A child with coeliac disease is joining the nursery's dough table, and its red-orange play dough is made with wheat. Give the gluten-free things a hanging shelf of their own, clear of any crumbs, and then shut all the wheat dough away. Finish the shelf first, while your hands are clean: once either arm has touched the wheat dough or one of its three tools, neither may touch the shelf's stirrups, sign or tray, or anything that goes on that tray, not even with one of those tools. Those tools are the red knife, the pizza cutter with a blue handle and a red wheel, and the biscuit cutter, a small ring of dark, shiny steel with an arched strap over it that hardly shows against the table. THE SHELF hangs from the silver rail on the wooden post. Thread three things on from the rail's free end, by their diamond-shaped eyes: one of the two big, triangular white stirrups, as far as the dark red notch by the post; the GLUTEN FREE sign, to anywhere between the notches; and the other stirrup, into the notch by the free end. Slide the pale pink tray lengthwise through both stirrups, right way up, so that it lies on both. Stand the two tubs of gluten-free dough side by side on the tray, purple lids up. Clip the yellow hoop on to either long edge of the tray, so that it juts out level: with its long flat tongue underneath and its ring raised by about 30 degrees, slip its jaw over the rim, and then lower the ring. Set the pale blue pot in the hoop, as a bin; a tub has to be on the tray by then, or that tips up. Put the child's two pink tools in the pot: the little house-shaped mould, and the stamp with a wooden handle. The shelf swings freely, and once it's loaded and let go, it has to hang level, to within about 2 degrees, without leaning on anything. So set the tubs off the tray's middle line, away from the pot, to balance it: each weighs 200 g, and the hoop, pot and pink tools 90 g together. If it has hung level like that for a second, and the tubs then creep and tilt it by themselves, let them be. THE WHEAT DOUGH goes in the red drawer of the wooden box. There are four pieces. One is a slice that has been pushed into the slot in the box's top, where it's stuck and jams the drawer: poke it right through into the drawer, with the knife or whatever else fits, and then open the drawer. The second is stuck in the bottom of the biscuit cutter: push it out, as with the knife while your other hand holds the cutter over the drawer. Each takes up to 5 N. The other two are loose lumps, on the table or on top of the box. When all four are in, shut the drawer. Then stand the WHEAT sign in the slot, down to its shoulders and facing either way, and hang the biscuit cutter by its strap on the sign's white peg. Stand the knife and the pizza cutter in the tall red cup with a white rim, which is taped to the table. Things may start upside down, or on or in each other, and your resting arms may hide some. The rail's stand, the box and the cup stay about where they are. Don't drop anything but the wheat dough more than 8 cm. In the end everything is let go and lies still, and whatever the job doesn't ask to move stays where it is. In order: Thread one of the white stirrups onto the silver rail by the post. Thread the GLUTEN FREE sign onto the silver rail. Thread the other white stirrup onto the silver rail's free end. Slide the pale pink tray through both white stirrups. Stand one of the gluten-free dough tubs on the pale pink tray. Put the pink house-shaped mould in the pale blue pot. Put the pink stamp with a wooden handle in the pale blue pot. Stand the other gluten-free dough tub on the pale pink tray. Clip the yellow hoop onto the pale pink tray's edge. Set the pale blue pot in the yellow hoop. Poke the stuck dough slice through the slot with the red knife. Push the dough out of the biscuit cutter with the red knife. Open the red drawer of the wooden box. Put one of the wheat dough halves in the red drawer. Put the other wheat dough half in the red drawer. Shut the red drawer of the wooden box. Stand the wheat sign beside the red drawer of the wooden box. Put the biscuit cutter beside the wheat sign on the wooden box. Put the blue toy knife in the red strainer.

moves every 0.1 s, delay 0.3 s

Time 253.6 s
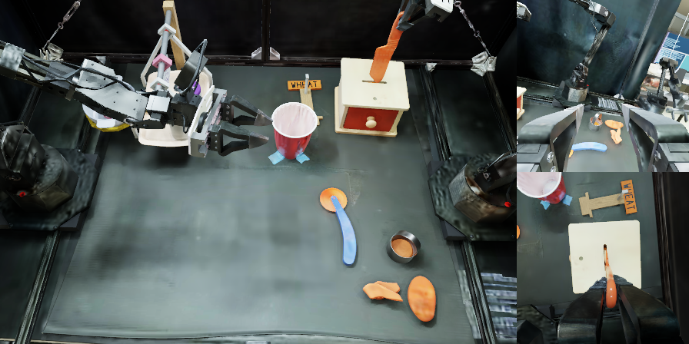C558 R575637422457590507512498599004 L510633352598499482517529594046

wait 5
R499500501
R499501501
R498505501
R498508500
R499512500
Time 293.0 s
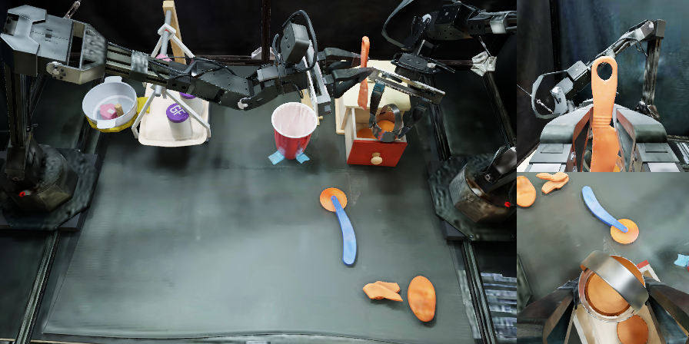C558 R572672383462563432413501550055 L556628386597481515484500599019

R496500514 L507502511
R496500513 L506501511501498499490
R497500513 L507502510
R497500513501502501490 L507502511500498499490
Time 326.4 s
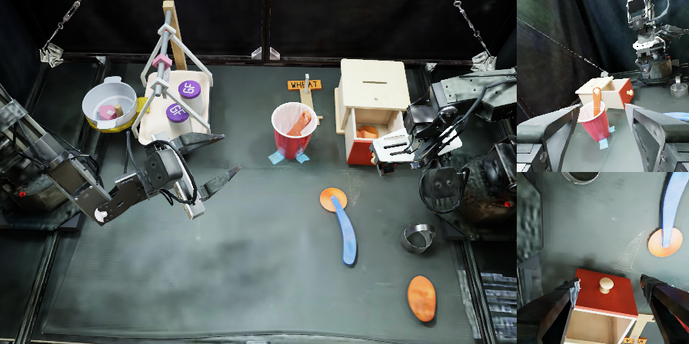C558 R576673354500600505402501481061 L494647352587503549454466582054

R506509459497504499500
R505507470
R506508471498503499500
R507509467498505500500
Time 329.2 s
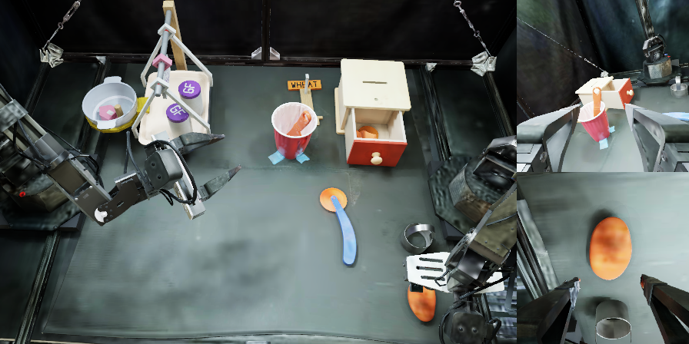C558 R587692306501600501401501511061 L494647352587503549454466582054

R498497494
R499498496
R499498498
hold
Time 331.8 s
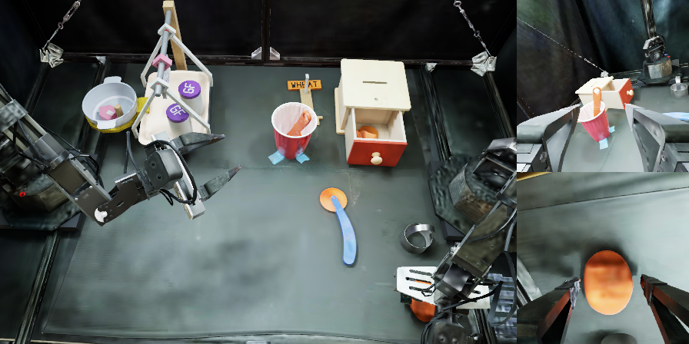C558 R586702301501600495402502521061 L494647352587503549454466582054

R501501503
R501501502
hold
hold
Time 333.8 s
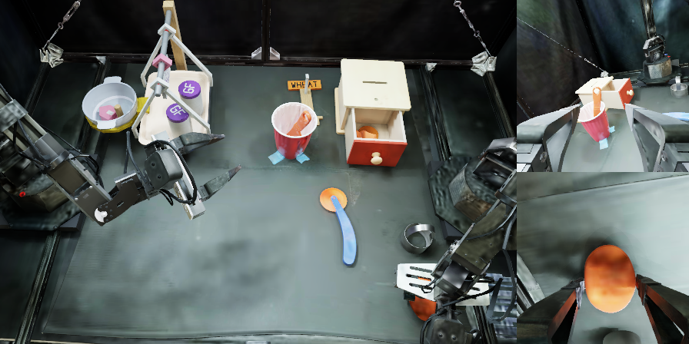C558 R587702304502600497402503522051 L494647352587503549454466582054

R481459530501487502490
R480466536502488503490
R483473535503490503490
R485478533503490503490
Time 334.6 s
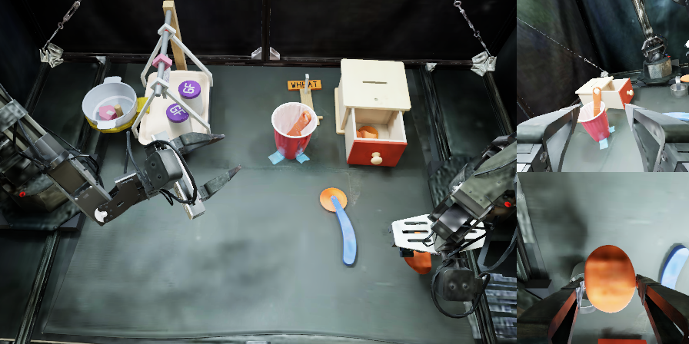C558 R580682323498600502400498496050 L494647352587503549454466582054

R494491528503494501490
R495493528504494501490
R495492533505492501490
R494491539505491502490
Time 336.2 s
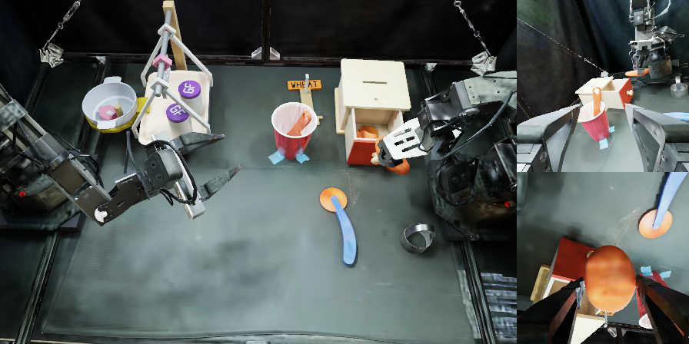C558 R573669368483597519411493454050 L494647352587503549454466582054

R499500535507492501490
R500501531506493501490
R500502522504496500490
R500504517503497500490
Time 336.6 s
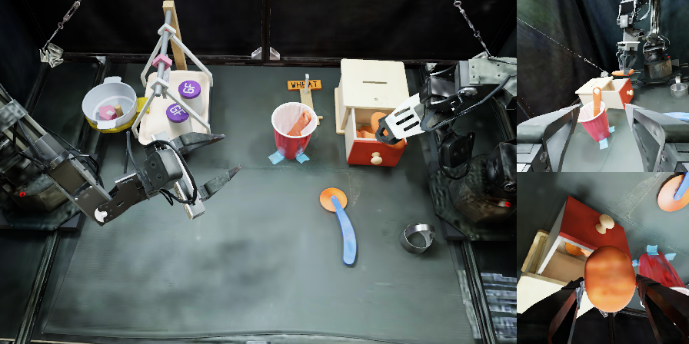C558 R572667381477594526418496443050 L494647352587503549454466582054

R499506514503496499490
R500506514503497499490
R500506512502498499490
R500506510501498499490
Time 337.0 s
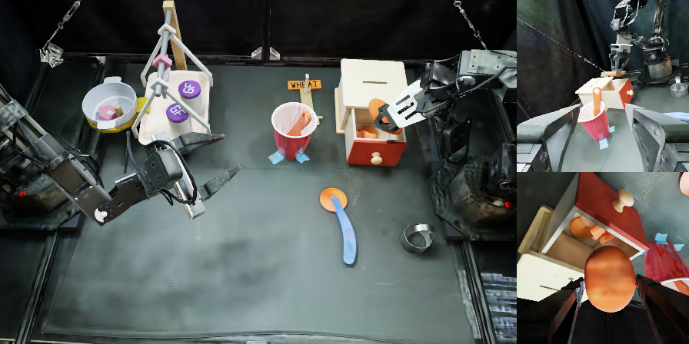C558 R572666388474592530421497438050 L494647352587503549454466582054

R500506509501497499490
R500506508
R501507507500499499490
R501507507500499499490
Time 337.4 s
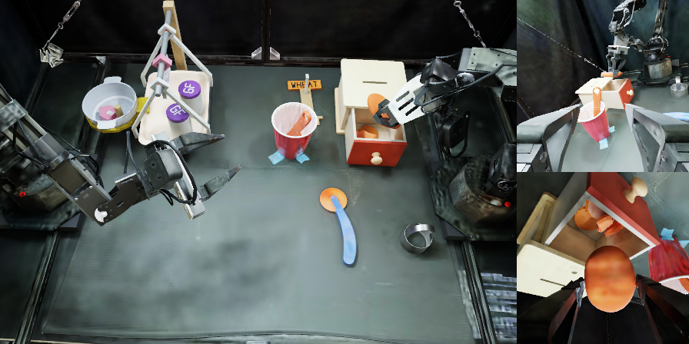C558 R572667392471591531424498435050 L494647352587503549454466582054

R501507505
R500505503
R499505501
R500505501
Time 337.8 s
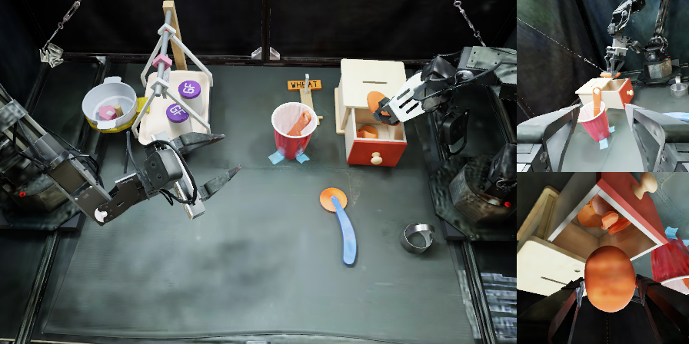C558 R573668394470590532425498434050 L494647352587503549454466582054

R500505501
R500505501
R500503501
hold
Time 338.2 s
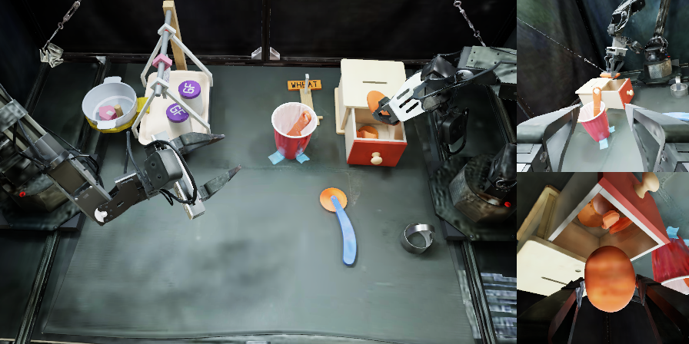C558 R572668394471590531425498434050 L494647352587503549454466582054

hold
hold
hold
hold
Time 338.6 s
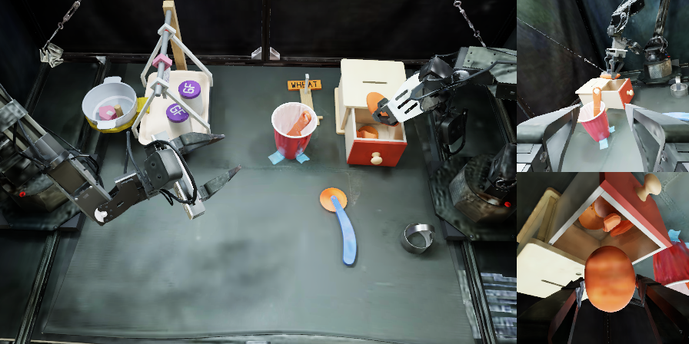C558 R573669394472591531425499434050 L494647352587503549454466582054

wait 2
R499504499
R499508499
R499514498
R500516497
R500516497
R500514497
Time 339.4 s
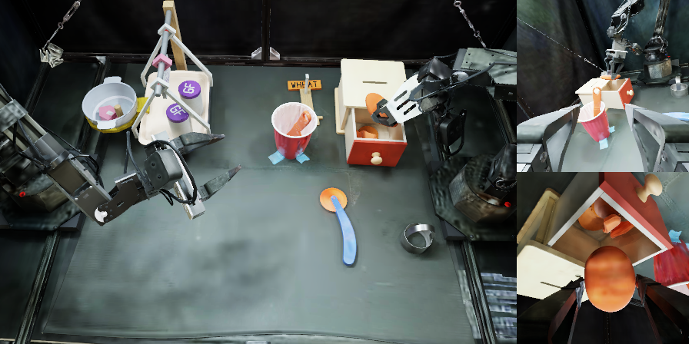C558 R572671395472591531424499435050 L494647352587503549454466582054

R500509497
R499508497
R499509497
R499509497
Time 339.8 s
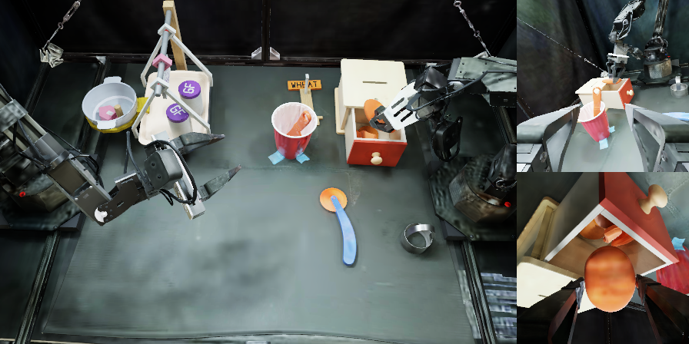C558 R573675394472591531424499435050 L494647352587503549454466582054

R500509497
R500507497
R500505497
R500503497
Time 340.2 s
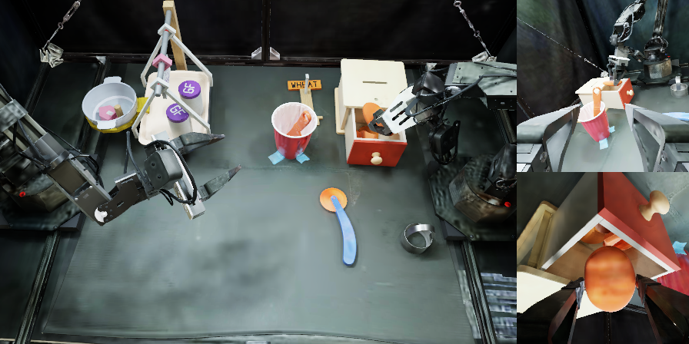C558 R572678394472591531424499435050 L494647352587503549454466582054

R500503497
R500502498
R500502497
R500501498
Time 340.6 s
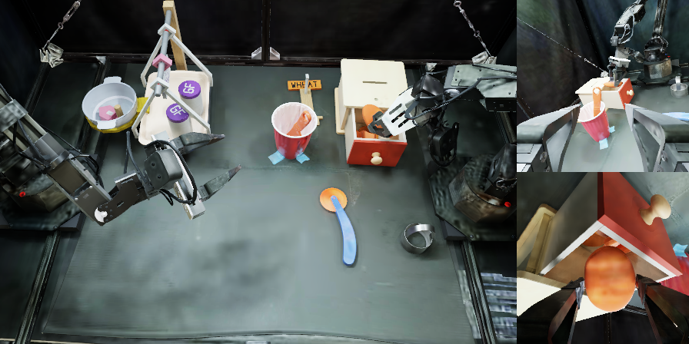C558 R572679394472591532424499435050 L494647352587503549454466582054

hold
hold
hold
R500500500500500500514
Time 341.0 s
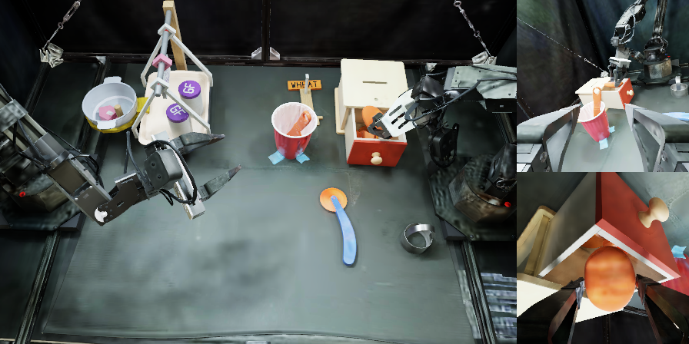C558 R572679394472591531424499434050 L494647352587503549454466582054

R500500500500500500512
R500500500500500500509
hold
hold
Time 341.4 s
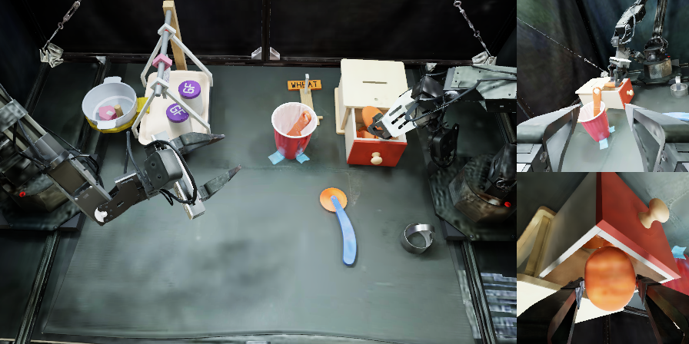C558 R573679394472591531424499434060 L494647352587503549454466582054

hold
hold
hold
R500497500
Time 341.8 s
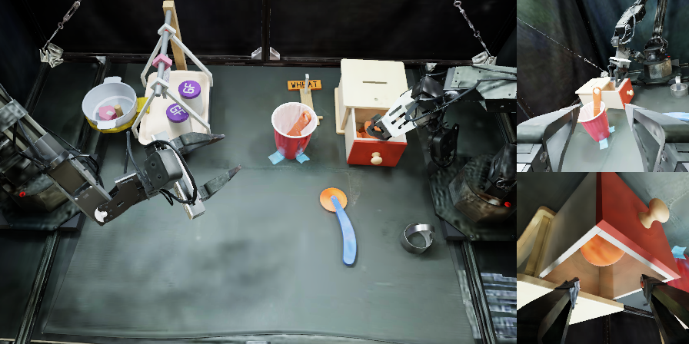C558 R573679394472591531424499434060 L494647352587503549454466582054

R500493500
R499484500
R498474501
R496471501502501501500
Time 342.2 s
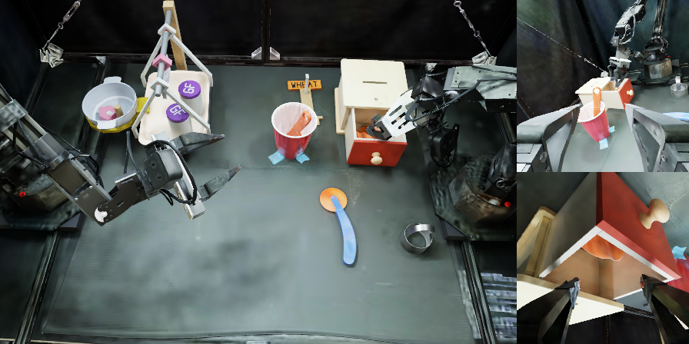C558 R573679393473591531424499435060 L494647352587503549454466582054

R496473500503504500500
R495479495503508499493
R494484491504510499493
R493489486504511499492
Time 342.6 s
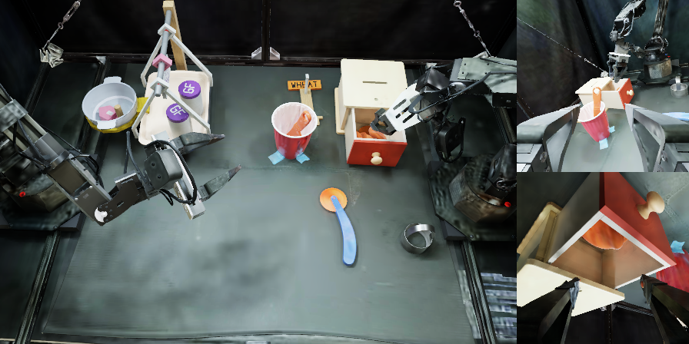C558 R574673393475591532422501437060 L494647352587503549454466582054

R493493482504511500495
R492497478504511500493
R492499476504512501495
R491503475504512502494
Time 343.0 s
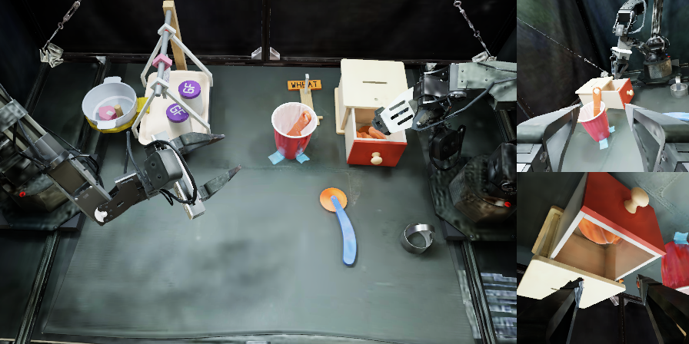C558 R573670387483590540412505452049 L494647352587503549454466582054

R492506475504513502500
R493510476505513503500
R493514477506514503500
R495519481508514503500
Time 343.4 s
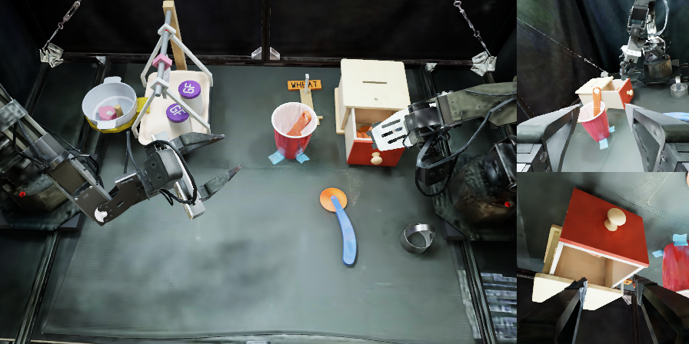C558 R572673379489588546406506466043 L494647352587503549454466582054

R497523485510514503500
R497515492507509502500
R498515498507507502500
R499515502507508503500
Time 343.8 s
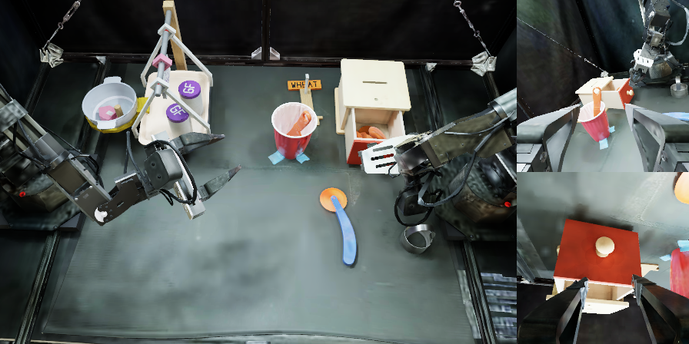C558 R571680372496583556401505486043 L494647352587503549454466582054

R500516502507508503500
R501514501506506502500
R502511502505504501500
R502509503504503501500
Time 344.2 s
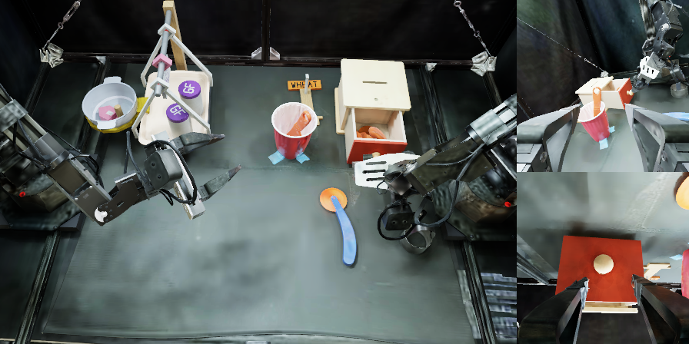C558 R571686372500577564400502498043 L494647352587503549454466582054

R502508504503503501500
R501507504503503501500
R502507504503503501500
R502506504503503501500
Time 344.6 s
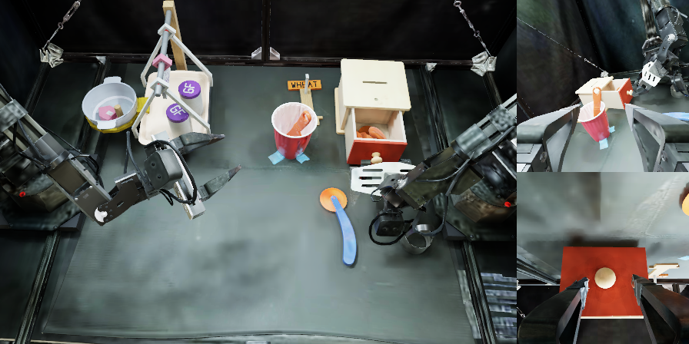C558 R571690372502574567400500503043 L494647352587503549454466582054

R501503503
R501502503
hold
hold
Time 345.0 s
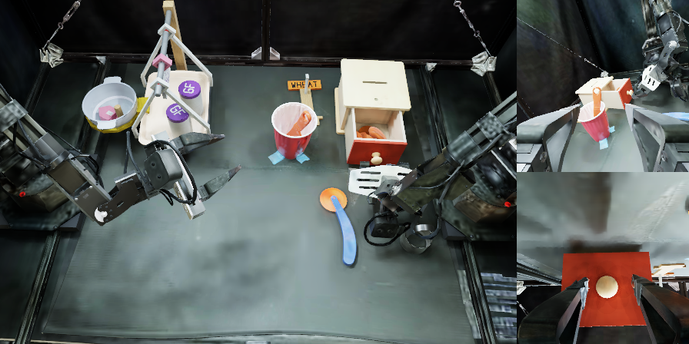C558 R571692373504572569400499506043 L494647352587503549454466582054

R501499501
R501498502
R501498502
hold
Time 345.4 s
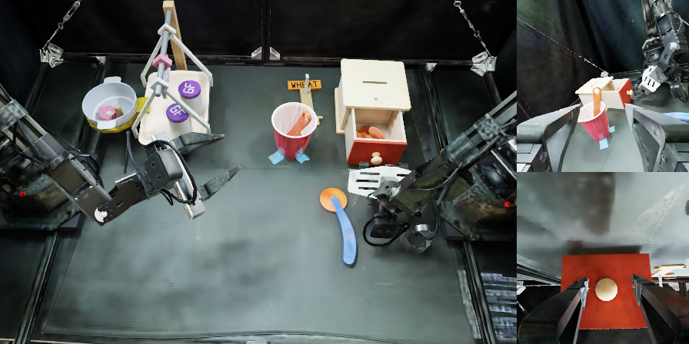C558 R571692374504572570400499506043 L494647352587503549454466582054

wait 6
R500500502
R500500505
R501500511
R500500515
R500500519
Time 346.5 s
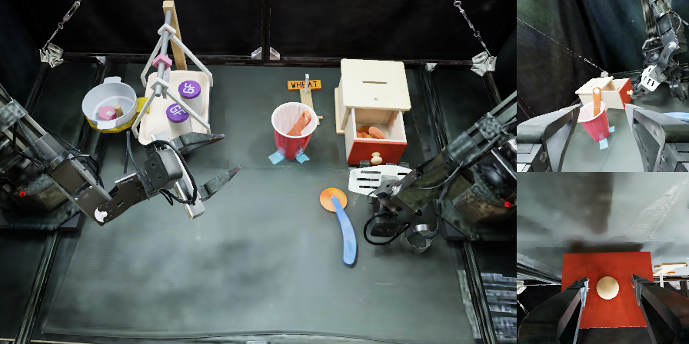C558 R571692374504572570400499506043 L494647352587503549454466582054

R501500522
R501500527
R501500532
R501500536
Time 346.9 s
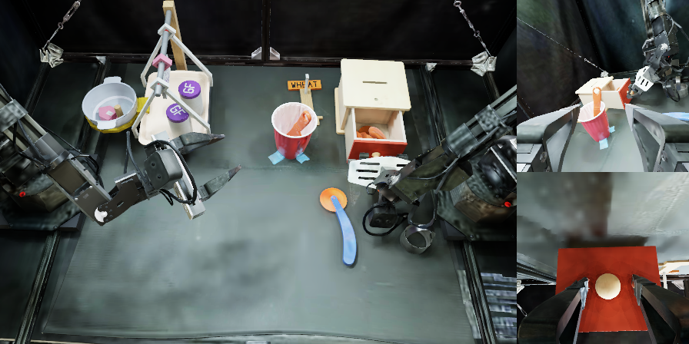C558 R572692382504572569400499506043 L494647352587503549454466582054

R502500536501500500500
R502500525
R500500520
R499501518
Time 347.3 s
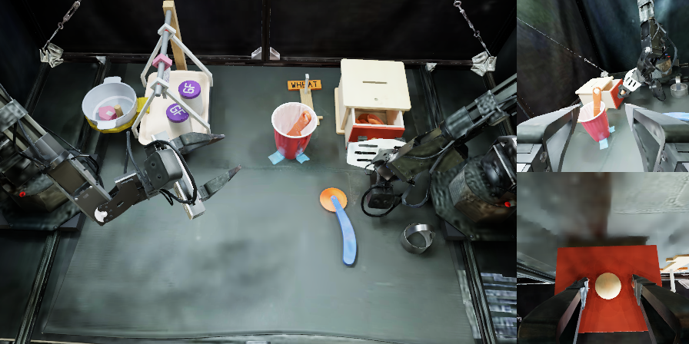C558 R572692393504572569400499507043 L494647352587503549454466582054

R500500518
R501500514
R501500511
R500501510
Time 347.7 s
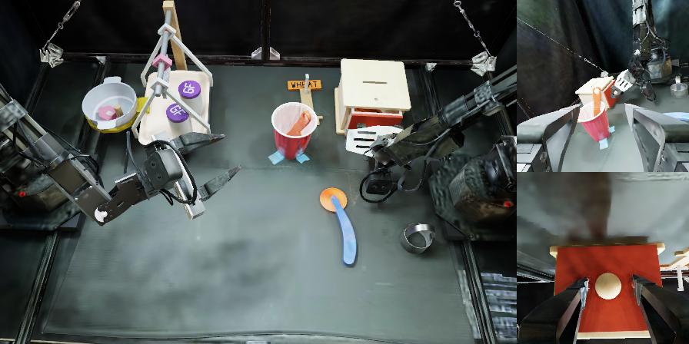C558 R573692400504572570400498507043 L494647352587503549454466582054

R500501509
R500501507
R500501506
R500501507
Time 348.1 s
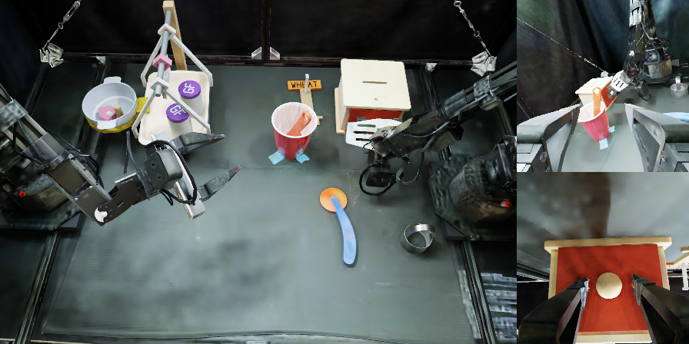C558 R573692403504572570400498507043 L494647352587503549454466582054

R500501506
R500501505
R500500505
R501500504
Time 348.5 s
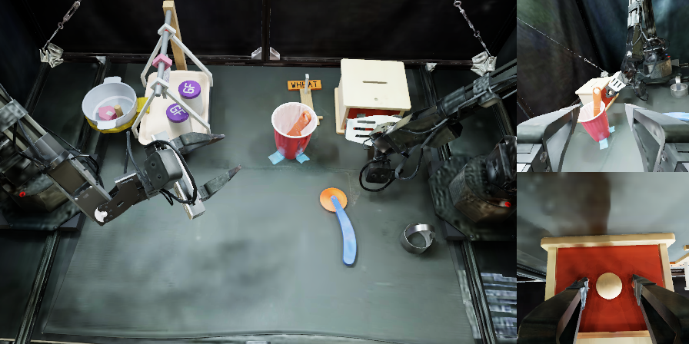C558 R573692405503572570400498507043 L494647352587503549454466582054

R501500503
R500500503
R500500503
R500500503
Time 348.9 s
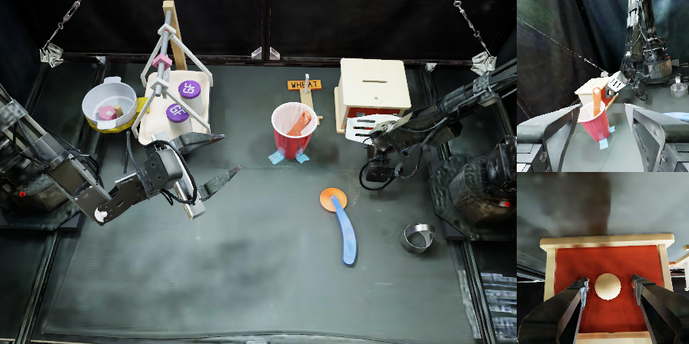C558 R573692406503572569400498506043 L494647352587503549454466582054

R500500502
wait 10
R499497497
R499495493
R498490485
R496485477500500502500
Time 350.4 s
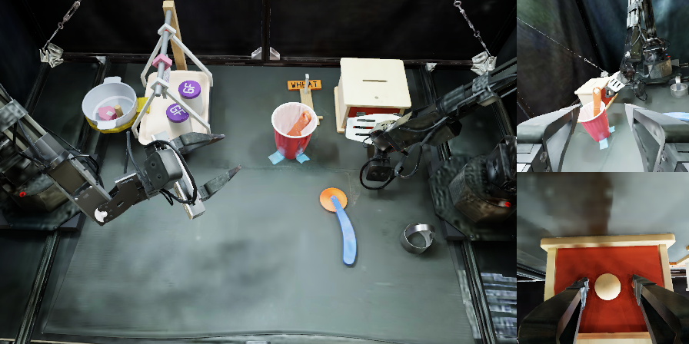C558 R574692406504572570400499506043 L494647352587503549454466582054

R493483474499502506505
R492484476497506509505
R492485481496511512507
R491486485495514514505
